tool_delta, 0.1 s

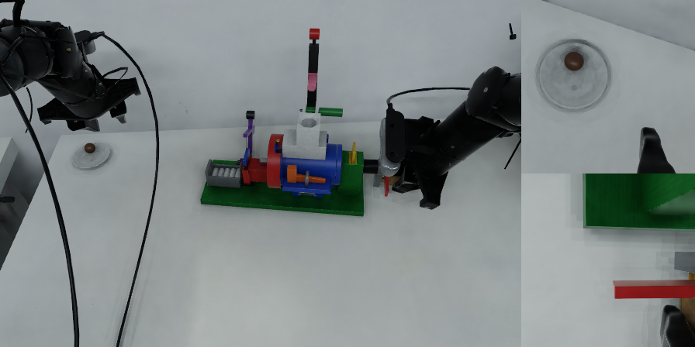R 195 513 470, -30 91 29, 15 -25 96, 15. L -267 424 544, -7 85 52, 95 -10 29, 35. Camera 547, -4 72 69, 100 5 0

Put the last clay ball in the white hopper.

R500500500500500500493 L514451550499496507501
